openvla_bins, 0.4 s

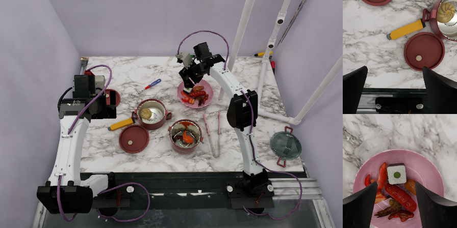R 93 -167 1107, -50 11 86, 57 -71 42, 62. L -275 -3 856, -3 -9 100, 100 -2 3, 86. Camera 972, 1 -49 -87

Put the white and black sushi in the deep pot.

118 135 148 128 129 131 163 128 128 128 128 128 128 255
